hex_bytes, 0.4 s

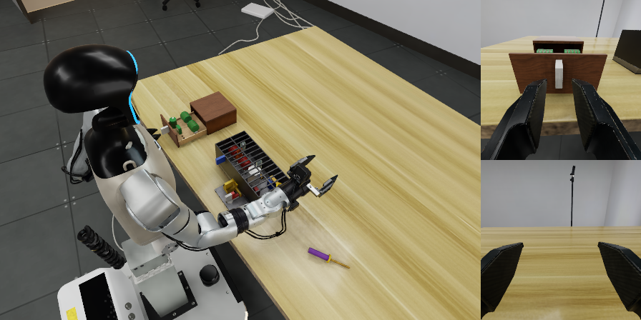R 220 640 520, 80 -17 58, 59 2 -81, 78. L -283 740 750, 83 -1 56, 56 -1 -83, 24. Camera 790, 0 76 65, 100 0 0

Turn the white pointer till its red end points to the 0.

8008008008008008000008549247836237F98CEB03
